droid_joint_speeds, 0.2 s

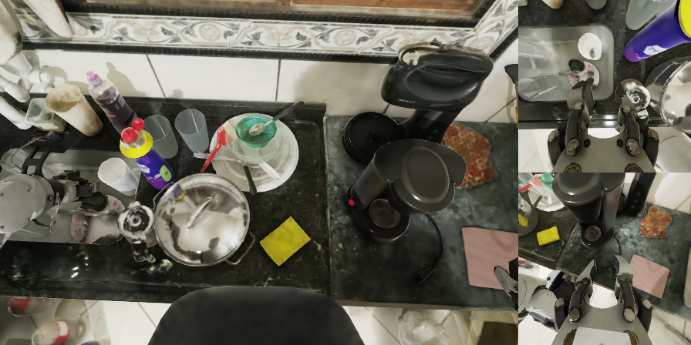R joints 19 49 21 -125 26 -29 66, 253 -457 252, 77 29 -57, 35 -94 -1, 29. L joints 63 13 -80 -117 -16 23 -62, 409 403 172, 48 -1 -88, -1 -100 0, 35. Camera 186 -9 804, 40 2 -92, 4 -100 0

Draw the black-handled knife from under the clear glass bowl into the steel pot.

[0.00, 0.00, 0.00, 0.00, 0.00, 0.00, 0.00, 0.77, 0.45, 0.24, -1.10, -0.31, -0.35, 0.87, -0.35, 0.71]
